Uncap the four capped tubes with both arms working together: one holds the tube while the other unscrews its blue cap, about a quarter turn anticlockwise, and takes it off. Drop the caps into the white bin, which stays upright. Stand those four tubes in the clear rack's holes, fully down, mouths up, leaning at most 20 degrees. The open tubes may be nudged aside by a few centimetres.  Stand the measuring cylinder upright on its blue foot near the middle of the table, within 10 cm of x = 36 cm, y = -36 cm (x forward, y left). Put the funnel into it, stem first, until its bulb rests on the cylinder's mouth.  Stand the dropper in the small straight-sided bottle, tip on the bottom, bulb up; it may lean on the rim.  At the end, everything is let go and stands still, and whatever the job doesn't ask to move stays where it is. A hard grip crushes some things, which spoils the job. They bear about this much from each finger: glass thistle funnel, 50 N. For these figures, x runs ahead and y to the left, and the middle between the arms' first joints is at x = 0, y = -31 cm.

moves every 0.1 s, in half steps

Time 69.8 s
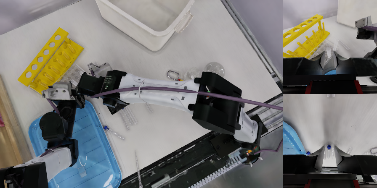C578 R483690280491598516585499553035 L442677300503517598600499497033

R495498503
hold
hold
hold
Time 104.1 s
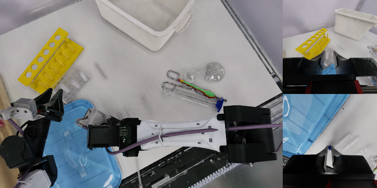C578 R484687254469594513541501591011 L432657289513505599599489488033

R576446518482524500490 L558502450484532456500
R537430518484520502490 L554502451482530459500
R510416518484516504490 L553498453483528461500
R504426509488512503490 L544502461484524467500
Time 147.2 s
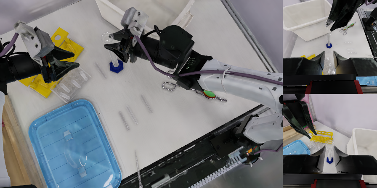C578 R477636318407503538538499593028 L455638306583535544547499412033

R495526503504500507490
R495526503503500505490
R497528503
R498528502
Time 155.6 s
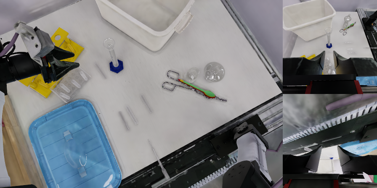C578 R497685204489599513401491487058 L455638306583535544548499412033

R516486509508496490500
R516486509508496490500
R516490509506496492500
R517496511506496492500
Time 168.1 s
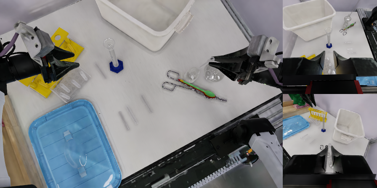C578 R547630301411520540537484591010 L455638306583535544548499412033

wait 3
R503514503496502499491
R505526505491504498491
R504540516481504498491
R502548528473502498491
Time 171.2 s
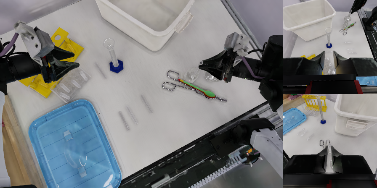C578 R547653307412531537539500592010 L455638306583535544548499412033

hold
hold
R500498500500500502537
R500500500500500502537
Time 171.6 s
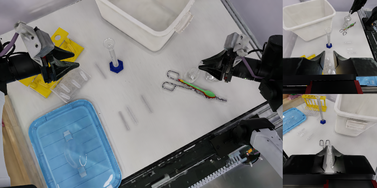C578 R547653307412531537539500592029 L455638306583535544548499412033

R500500500500500502532
hold
hold
hold
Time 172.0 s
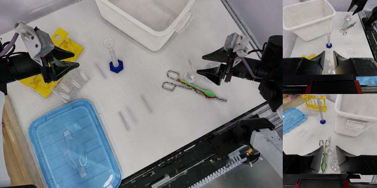C578 R547653307412531537539500592046 L455638306583535544548499412033

hold
R499498496
R499498496
R516490490
R533484482
R548478475
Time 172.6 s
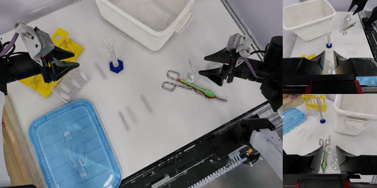C578 R550654307413531538540501591046 L455638306583535544548499412033

R553464471
R546456467500492500500
R539460462498490500500
R520476463496488501500
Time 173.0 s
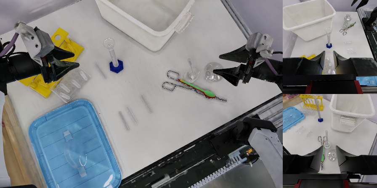C578 R559648305414532541542498591046 L455638306583535544548499412033

R516482462495488503500
R512480464495490505500
R514472472497494505500
R511470475499494504500
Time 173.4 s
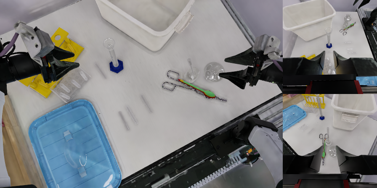C578 R562648303414534538540499592046 L455638306583535544548499412033

R506472474499494506500
R507470478499494506500
R508472480499496506500
R506470480499496506500
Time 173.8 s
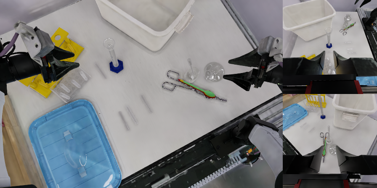C578 R564647301414535537539499592046 L455638306583535544548499412033

R506470480500498508500
R502470483500498508500
R499472486500498508500
R495474489498498509500
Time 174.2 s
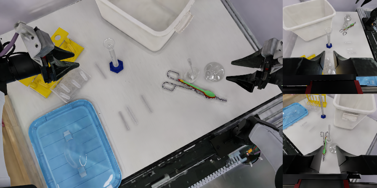C578 R566646300413535536537498593046 L455638306583535544548499412033

R494474491498500509500
R494474493498500509500
R495474495498502509500
R495478495498502509500
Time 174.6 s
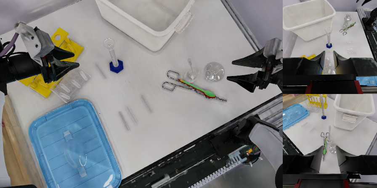C578 R566644300413533536537498593046 L455638306583535544548499412033

R495486495497502507500
R497494495
R497498497
R500500500
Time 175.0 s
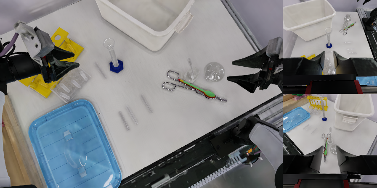C578 R565643299412531536538500593046 L455638306583535544548499412033

hold
hold
hold
hold
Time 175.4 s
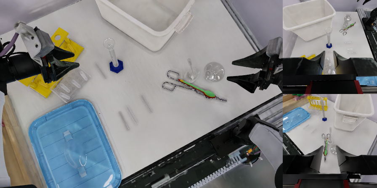C578 R565643299412531536538500593046 L455638306583535544548499412033

hold
hold
hold
hold
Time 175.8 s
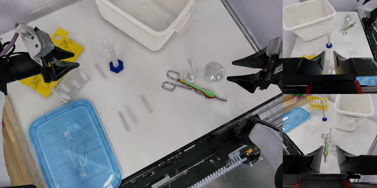C578 R565643299412531536538500593046 L455638306583535544548499412033

hold
hold
hold
hold
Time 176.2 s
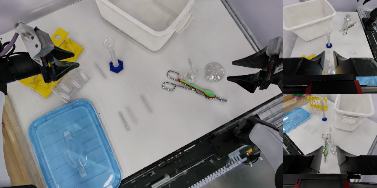C578 R565643299412531536538501593046 L455638306583535544548499412033

done
